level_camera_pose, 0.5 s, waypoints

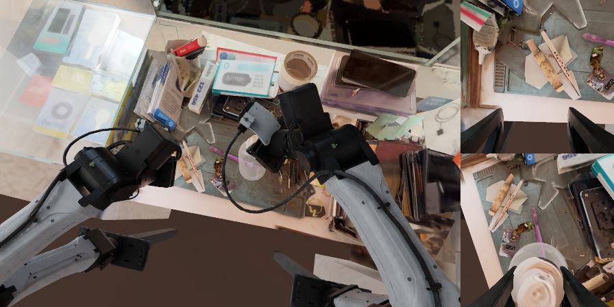R 58 560 162, -47 85 24, 56 8 82, 37. L -172 606 123, 3 95 30, 99 1 -14, 60. Camera 776, 0 97 25, 100 0 0
R514640290453585524556508582037 L457651281503595530599501486060

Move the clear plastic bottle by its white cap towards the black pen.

R527634271459579545575502566026
